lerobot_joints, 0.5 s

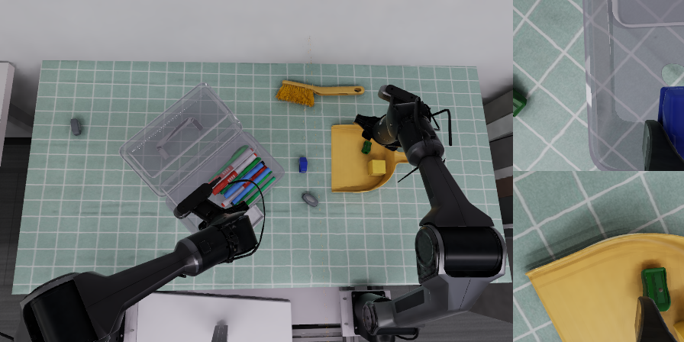R joints -1 110 -77 -9 52 32, 404 -337 82, 16 -15 -98, -47 -88 6, 36. L joints -62 105 -68 17 68 -109, 194 60 88, 12 23 -97, 64 -76 -10, 17. Camera 147 12 868, 21 -6 -98, -1 -100 6
{"right_j1.pos": -0.8, "right_j2.pos": 109.8, "right_j3.pos": -76.7, "right_j4.pos": -9.0, "right_j5.pos": 51.7, "right_j6.pos": 32.4, "right_grip.pos": 36, "left_j1.pos": -62.1, "left_j2.pos": 104.8, "left_j3.pos": -68.2, "left_j4.pos": 16.6, "left_j5.pos": 67.8, "left_j6.pos": -109.0, "left_grip.pos": 17}

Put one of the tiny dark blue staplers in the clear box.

{"right_j1.pos": 1.0, "right_j2.pos": 117.1, "right_j3.pos": -82.0, "right_j4.pos": -10.8, "right_j5.pos": 58.5, "right_j6.pos": 21.9, "right_grip.pos": 37, "left_j1.pos": -58.7, "left_j2.pos": 113.2, "left_j3.pos": -68.1, "left_j4.pos": 18.1, "left_j5.pos": 67.8, "left_j6.pos": -108.7, "left_grip.pos": 0}
